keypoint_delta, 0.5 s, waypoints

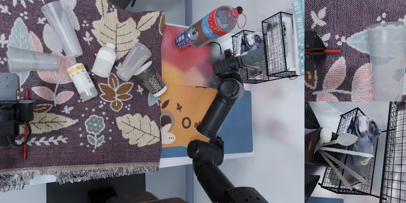R 747 770 236, 72 64 28, 36 0 -93, 92. L -126 844 37, 0 98 21, 100 0 0, 7. Camera 859, 39 92 5, 92 -39 0

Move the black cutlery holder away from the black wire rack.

R510504503514500463485500537 L500500500494500500507500500
